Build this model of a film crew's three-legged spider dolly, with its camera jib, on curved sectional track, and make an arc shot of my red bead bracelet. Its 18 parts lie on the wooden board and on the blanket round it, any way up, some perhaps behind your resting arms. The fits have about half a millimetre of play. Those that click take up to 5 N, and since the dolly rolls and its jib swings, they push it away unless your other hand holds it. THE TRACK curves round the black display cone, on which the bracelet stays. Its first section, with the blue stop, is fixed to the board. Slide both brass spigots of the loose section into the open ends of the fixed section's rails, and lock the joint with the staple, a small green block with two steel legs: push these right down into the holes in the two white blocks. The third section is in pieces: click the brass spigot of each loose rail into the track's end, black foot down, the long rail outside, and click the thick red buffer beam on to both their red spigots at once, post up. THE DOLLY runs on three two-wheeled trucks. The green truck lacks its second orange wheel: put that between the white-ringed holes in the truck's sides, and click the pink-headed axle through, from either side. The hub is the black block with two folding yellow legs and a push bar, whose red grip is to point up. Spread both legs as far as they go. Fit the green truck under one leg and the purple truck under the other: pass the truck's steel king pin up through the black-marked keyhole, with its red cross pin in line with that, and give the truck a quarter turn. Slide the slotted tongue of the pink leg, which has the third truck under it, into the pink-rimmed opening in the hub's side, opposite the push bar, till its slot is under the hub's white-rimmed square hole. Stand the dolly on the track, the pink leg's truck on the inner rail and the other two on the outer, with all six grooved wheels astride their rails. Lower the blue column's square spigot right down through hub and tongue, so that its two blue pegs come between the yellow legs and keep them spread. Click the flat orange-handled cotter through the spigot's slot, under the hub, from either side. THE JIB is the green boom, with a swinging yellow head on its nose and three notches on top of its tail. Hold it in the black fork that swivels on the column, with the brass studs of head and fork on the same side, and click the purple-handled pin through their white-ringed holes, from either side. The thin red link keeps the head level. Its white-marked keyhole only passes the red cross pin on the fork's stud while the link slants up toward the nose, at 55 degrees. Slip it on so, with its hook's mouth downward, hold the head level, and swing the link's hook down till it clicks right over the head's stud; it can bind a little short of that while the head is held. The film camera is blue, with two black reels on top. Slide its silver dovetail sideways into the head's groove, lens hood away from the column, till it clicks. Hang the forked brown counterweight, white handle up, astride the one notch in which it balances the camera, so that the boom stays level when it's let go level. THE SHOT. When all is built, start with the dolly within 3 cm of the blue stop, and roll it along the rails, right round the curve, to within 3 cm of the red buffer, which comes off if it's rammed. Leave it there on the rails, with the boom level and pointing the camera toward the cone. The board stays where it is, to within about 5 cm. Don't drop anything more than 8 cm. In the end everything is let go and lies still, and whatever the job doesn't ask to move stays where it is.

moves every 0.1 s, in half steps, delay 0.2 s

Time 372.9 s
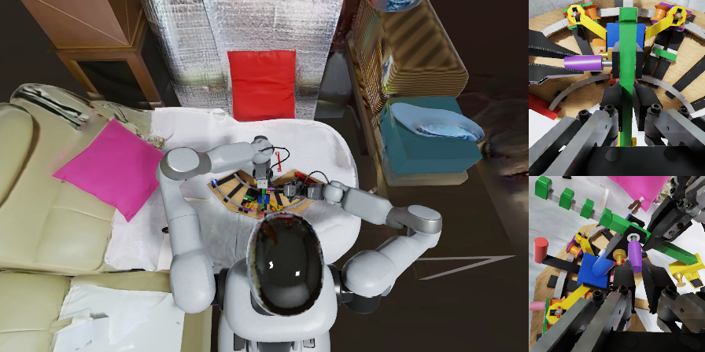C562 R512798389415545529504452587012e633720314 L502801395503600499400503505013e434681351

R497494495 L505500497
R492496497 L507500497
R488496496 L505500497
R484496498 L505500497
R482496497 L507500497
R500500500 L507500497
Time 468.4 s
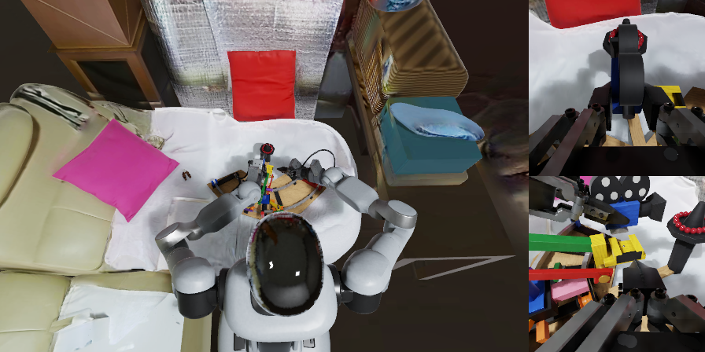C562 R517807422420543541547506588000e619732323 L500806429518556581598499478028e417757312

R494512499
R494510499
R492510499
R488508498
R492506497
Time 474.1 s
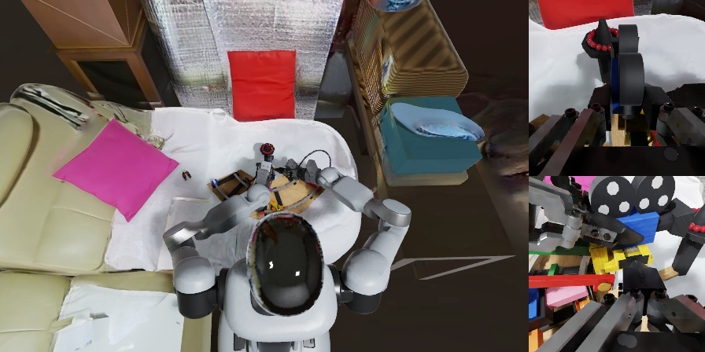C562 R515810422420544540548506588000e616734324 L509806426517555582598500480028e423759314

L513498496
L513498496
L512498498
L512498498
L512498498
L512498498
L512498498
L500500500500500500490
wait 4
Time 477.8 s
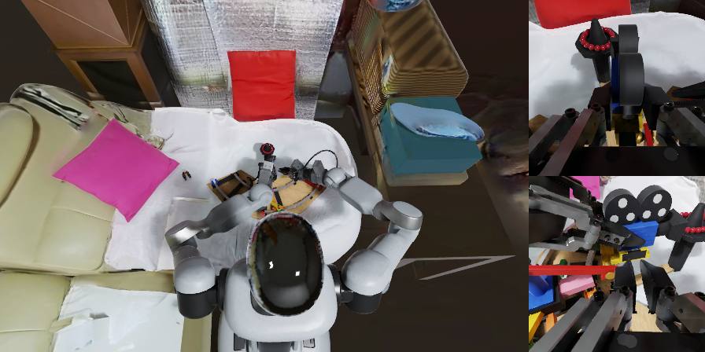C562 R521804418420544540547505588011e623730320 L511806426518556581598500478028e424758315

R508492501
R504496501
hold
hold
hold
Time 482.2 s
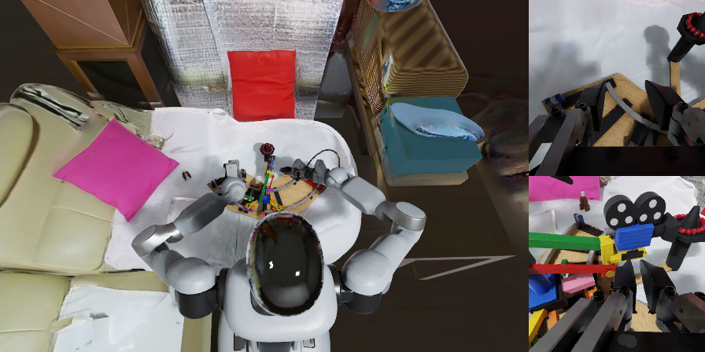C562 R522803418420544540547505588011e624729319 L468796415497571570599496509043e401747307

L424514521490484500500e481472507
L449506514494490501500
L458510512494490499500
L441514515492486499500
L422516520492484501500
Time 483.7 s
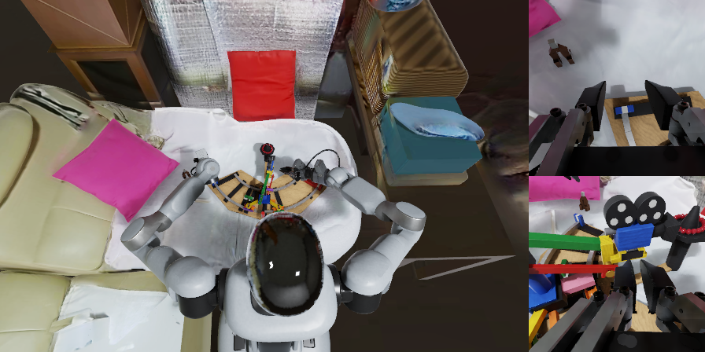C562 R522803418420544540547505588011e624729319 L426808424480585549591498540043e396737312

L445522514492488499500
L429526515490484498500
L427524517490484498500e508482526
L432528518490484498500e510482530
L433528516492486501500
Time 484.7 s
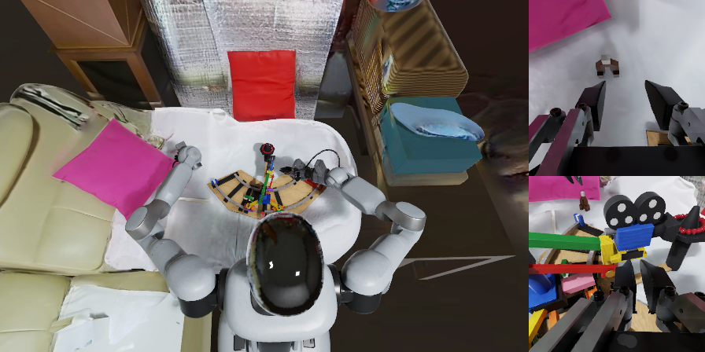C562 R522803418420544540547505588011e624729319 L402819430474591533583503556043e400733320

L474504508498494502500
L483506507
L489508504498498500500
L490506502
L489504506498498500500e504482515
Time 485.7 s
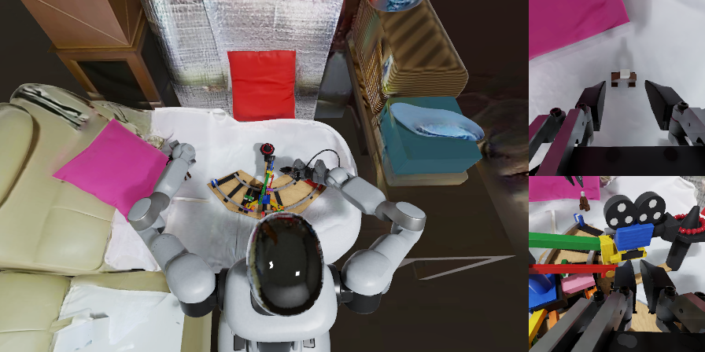C562 R522803418420544540547505588011e624729319 L395822431473592528579505561043e402728325

hold
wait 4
L498518502504502503485
L495530505505502505485
L496538497503502505489
L498526500
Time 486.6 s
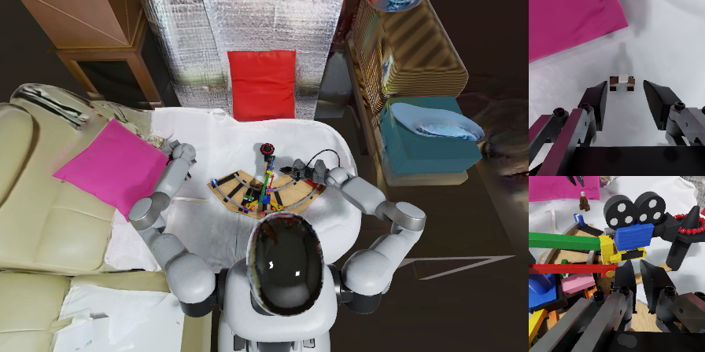C562 R522803418420544540547505588011e624729319 L394825432471591531579505561031e403729326

L494520499
L493518503
L494516501502500502500
L494516501e501494506
L496516499e503492509
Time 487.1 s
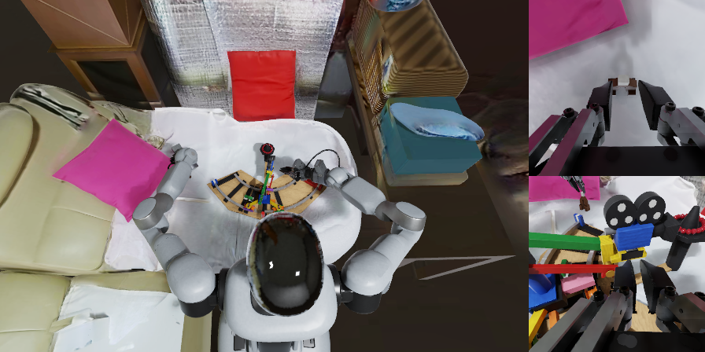C562 R522803418420544540547505588011e624729319 L393830433470590532579505561030e405731326

L493510503
L495510505
L498506502500502500471
L498502500500502500471
L496500499500500500481
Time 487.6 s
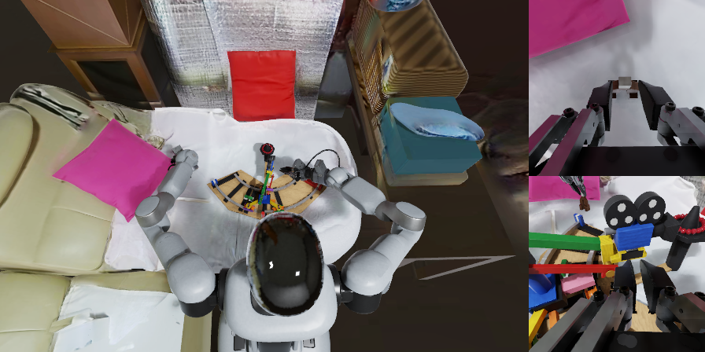C562 R522803418420544540547505588011e624729319 L393832433470590532580505560016e406730327

L498500500500500500489
L498500500500500500489
L500500500500500500489
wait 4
L500478500
L500454500
L499438506
L503438507
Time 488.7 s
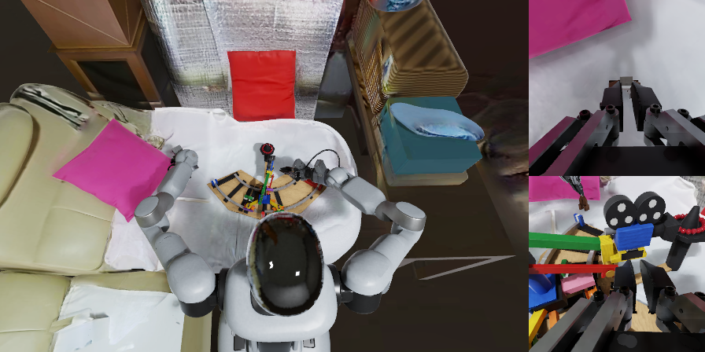C562 R522803418420544540547505588011e624729319 L392829432470590531580506560012e405729327

L505464505
L503486505
hold
hold
hold
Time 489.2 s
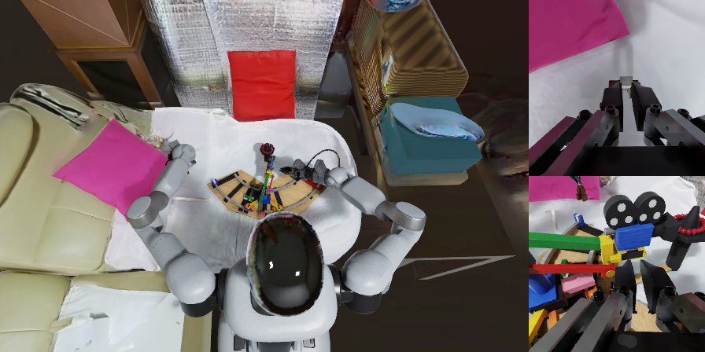C562 R522803418420544540547505588011e624727321 L393821433470590532580505560012e401726326

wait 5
R493482507496492489540
R488464512493484481540
R478444523495480479540
R481458517493480479540
R485468518491482478534
R489470521493482477522
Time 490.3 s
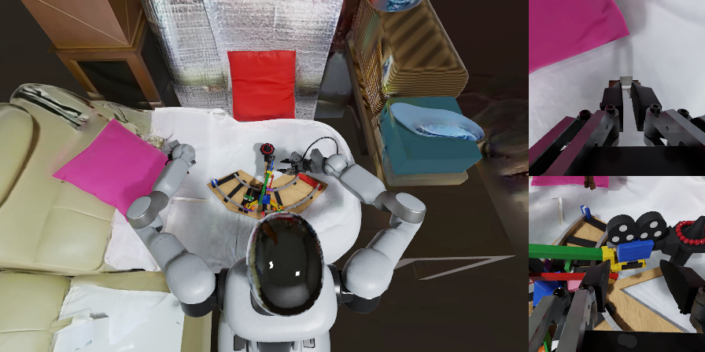C562 R519796420423558527536505593064e621721328 L393821433470590532580505560012e401726326

R489472521493482477508
R489476521493482479500
R496488516496490487500
R502498510
R508508501
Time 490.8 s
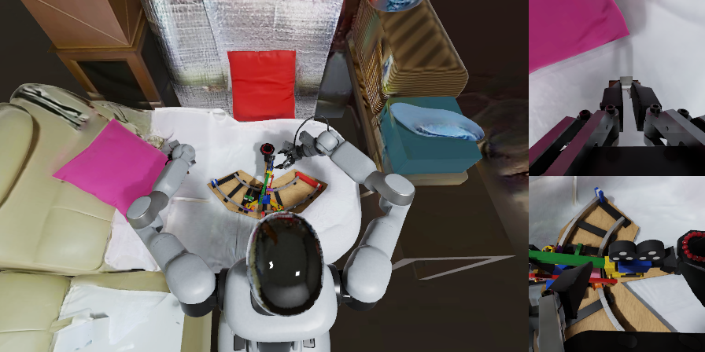C562 R516789424431572512523505597086e612712339 L393821433470590532580505560012e401726326

R504506499
R502504498
hold
hold
hold
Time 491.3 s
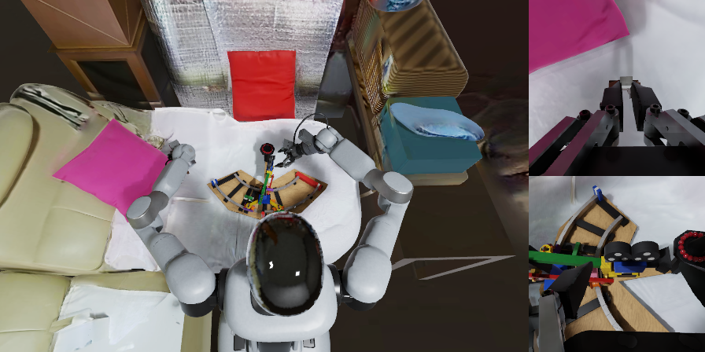C562 R516789424432572512523505597086e610712340 L393821433470590532580505560012e401726326

hold
R490516500
R480526501498498502500
R477530503
R487522504498498502500
R489516504
R489512504
R490512502
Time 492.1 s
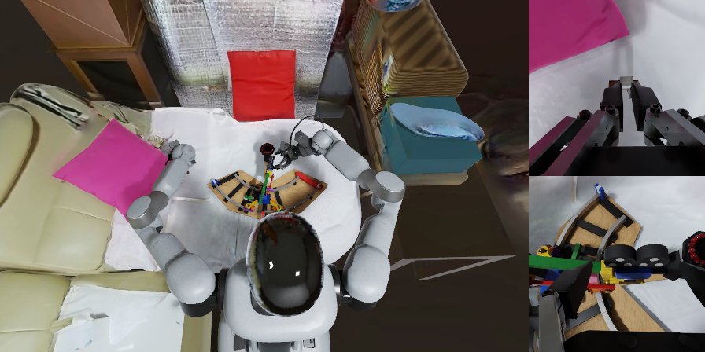C562 R512795424431571510521507597086e606715342 L393821433470590532580505560012e401726326

R491512505
R491512505
R491512505
R493508503
R498504502500500500460
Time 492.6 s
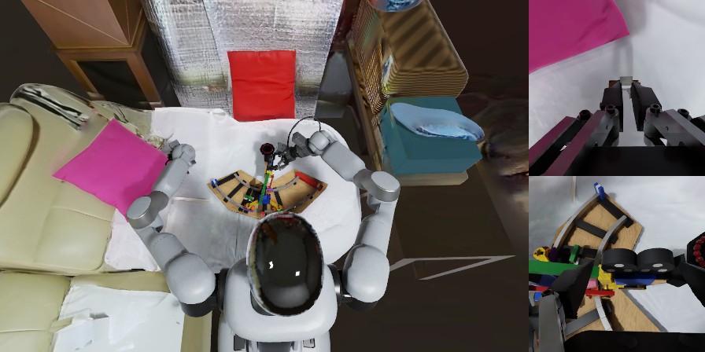C562 R509798425431571509521508598086e603716343 L393821433470590532580505560012e401726326

R500500502500500500460
R500500502502500500460
R500500502502500500460
R500500502500500500460
R500500500500500500460
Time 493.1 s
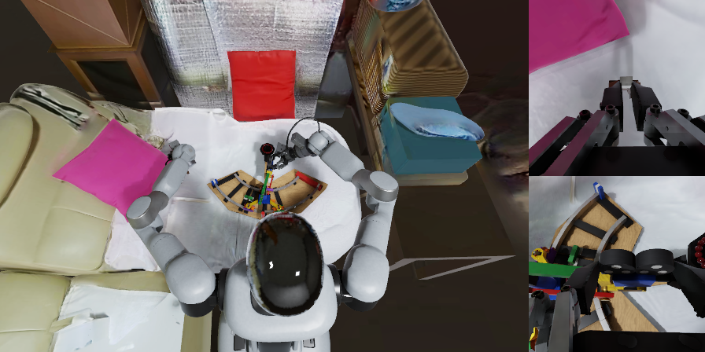C562 R509798425431571509521507598070e602716343 L393821433470590532580505560012e401726325

hold
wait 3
R497492504500498500490 L523484485500506500490
R493486507500494502490 L545468473502510500490
R490480511502492502490 L559464469502512498490
R494486511 L552478478500510498490
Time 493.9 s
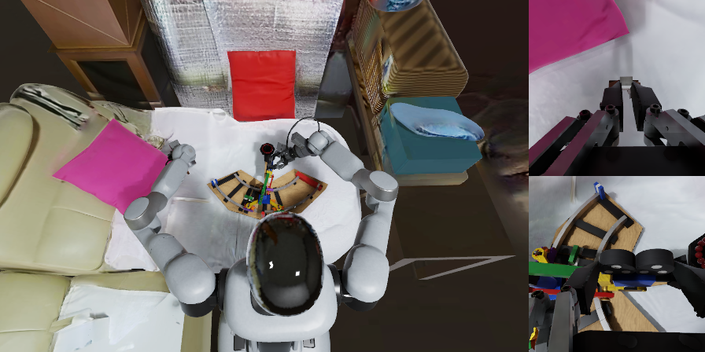C562 R508797425430571507519508598070e602716344 L395818431470589534581505558012e398725323

R495484509500496500490 L546476477500510500490
R491482507500494500490 L549470469500510500490
R488476510502492500490 L558466466502514498490
R495482509 L546478477502510498490
R495484509500496500490 L544480474500510500490
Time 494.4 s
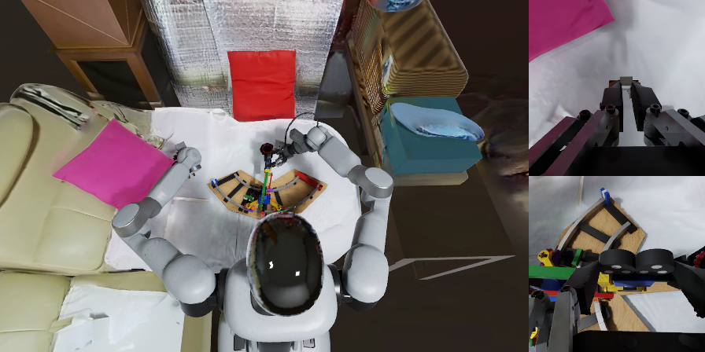C562 R506794426430571504513508599070e598714346 L407810424474589537586504550012e392722317

R493482507500494500490 L552476468500512500490e484484487
R489476508502492502490 L560470463502514498490e482482485
R493482507 L542478476502510500490
R499492506 L544480474500508500490
R499496504 L552476468500510500490
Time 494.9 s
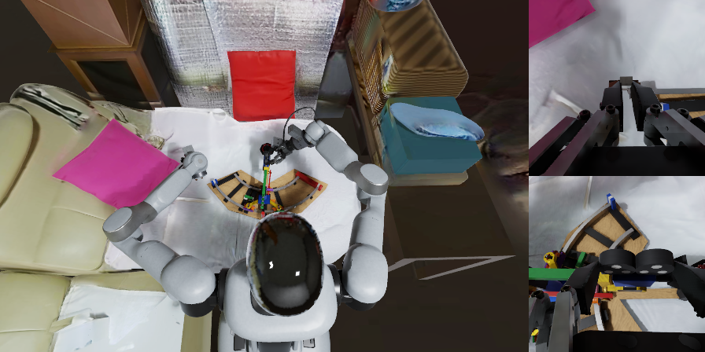C562 R504790427429571500508508599070e594713348 L418804417478589540590503543012e388720313

R499496504 L562470463502514498490
R499496504 L544478476502510500490
R499496504 L542478476500510500490
R499496504 L551474469500510500490
R500496502 L562470463502514498490
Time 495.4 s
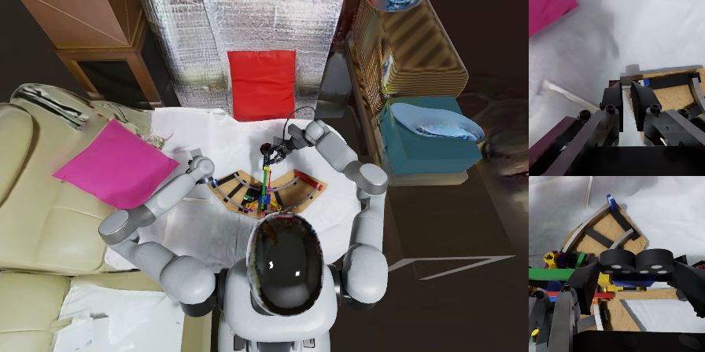C562 R504790427429571500508508599070e594713348 L429798410482589542594503535012e386718311

R500496502 L544480474502510498490e494482499
R500496502 L540480474502508500490e495480503
R500496502 L549478469502512500490
R500496502 L563476461500514500490
R500496502 L541484472500510500490
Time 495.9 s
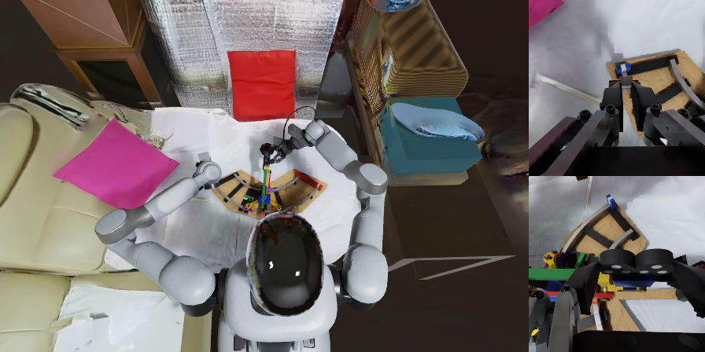C562 R504790427429571500508508599070e594713348 L443791401487588545597502525012e385715311

L544482474502510498490
L552480468502512500490
L563476461502514500490
L547484473500510498490e504482515
L545484473500510498490e503478517
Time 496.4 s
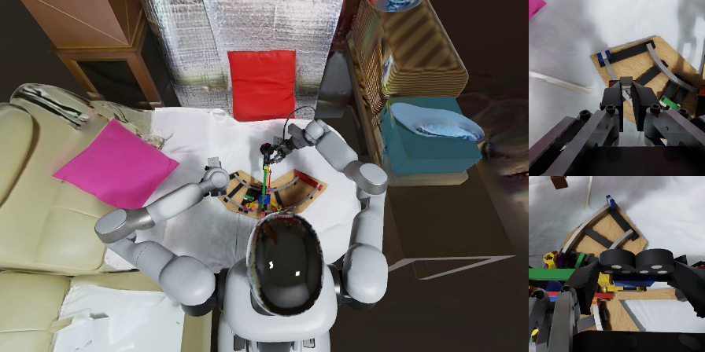C562 R504790427429571500508508599071e594712348 L454786394491588547599501517012e386714312

L549480469502512500490
L563478461502514500490
L545486471500510500490
L545488473500510500490
L552488468502512500490e516478529
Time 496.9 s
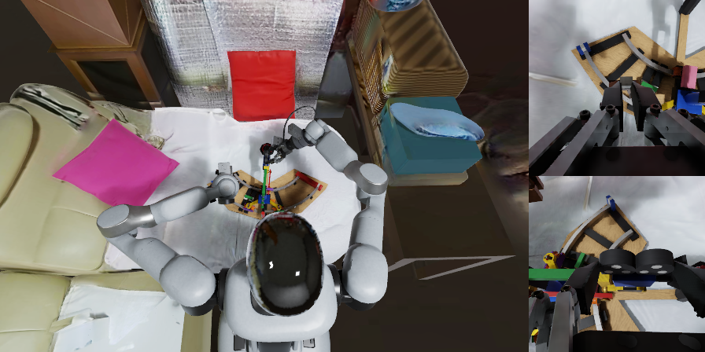C562 R504790427429570500508508599071e594712348 L466782387496587548600500508012e388711316

L565486459502514498490e519472533
L543488472502510500490
L536492477500508500490
L532496479500508500490
L534496479500508500490e514472524
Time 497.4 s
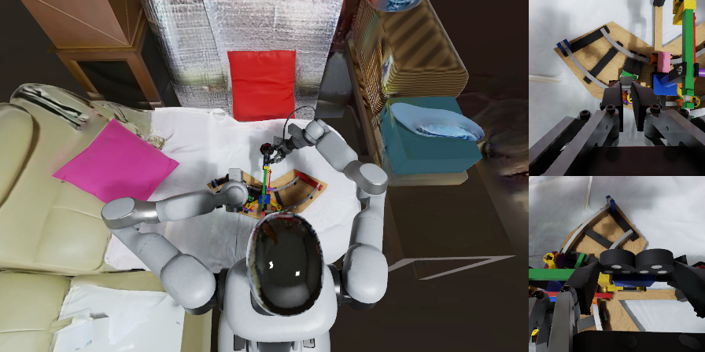C562 R504790427429570500508508599071e594712348 L478778380501587550600500499012e391707322

L525496482e514462524
L520494487502504500490
L516498488500504500490
L511500492500504502490e510474514
L511498494e510464516
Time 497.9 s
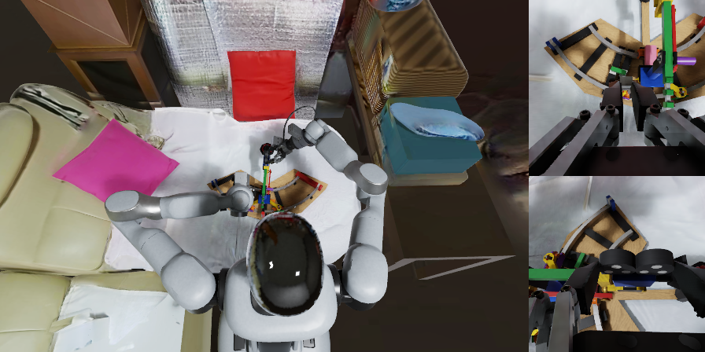C562 R504790427429570500508508599071e594712348 L483778376503587550600500495012e394703326

L511496494502504500490
L513498492
L511500492e510472512
L507500495e508472511
hold
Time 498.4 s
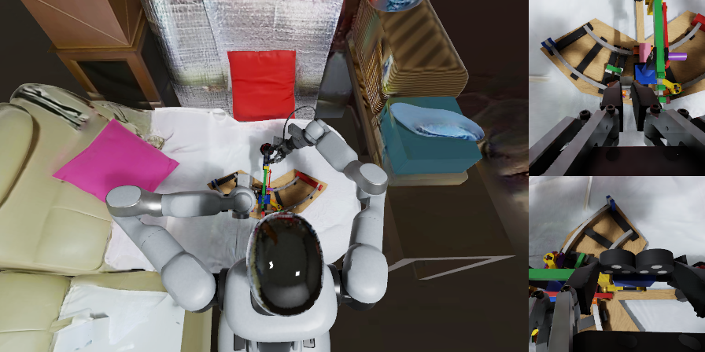C562 R504790427429570500508508599071e594712348 L486777374504586550600499493012e395699328

hold
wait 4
L504502501
L510502500
L512502500e516474515
L506502499e512466512
